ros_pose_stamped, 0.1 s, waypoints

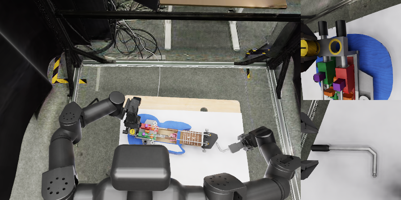R 290 -593 66, 6 -13 -99, 91 42 0, 54. L 324 71 155, -36 4 -93, -15 -99 2, 30. Camera 59 -16 1364, 36 -1 -93, 3 -100 2
right_pose: {position: {x: 0.2899, y: -0.5932, z: 0.0657}, orientation: {x: 0.539, y: 0.840, z: -0.038, w: 0.058}}
right_gripper: {position: 0.0536}
left_pose: {position: {x: 0.3241, y: 0.0714, z: 0.1555}, orientation: {x: -0.980, y: 0.077, z: 0.184, w: 0.006}}
left_gripper: {position: 0.0299}

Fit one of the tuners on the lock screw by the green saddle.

right_pose: {position: {x: 0.2898, y: -0.5929, z: 0.0658}, orientation: {x: 0.537, y: 0.841, z: -0.036, w: 0.058}}
right_gripper: {position: 0.0538}
left_pose: {position: {x: 0.3243, y: 0.0717, z: 0.1560}, orientation: {x: -0.956, y: 0.228, z: 0.178, w: 0.041}}
left_gripper: {position: 0.0230}
